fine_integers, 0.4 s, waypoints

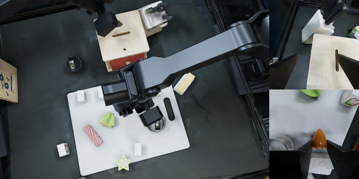R 6 -51 43, 3 9 -100, 97 23 5, 25. L 265 -44 145, 2 -60 -80, -99 -11 6, 86. Camera -119 -11 704, 23 -6 -97, -25 -97 0
633,-5117,4323,-19326,-24371,-1397,2503,26515,-4416,14533,19632,-17234,5932,8596

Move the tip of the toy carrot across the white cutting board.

-210,-4866,4365,-15239,-26989,-1324,1494,26518,-4420,14523,19636,-17230,5929,8600
